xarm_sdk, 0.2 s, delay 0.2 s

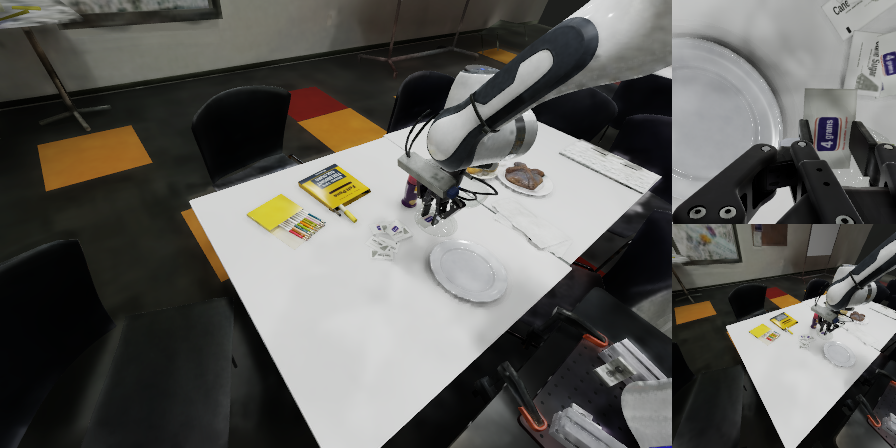R 533 -20 92, -4 0 -100, 99 -10 -4, 33. Camera 248 525 611, 54 -45 -72, -58 -81 7
arm.set_servo_cartesian([532.8, -19.7, 91.9, -177.5, 0.2, 84.4])
arm.set_gripper_position(316)

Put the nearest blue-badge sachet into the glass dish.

arm.set_servo_cartesian([484.3, -127.6, 115.0, -177.2, -0.1, 86.3])
arm.set_gripper_position(4)
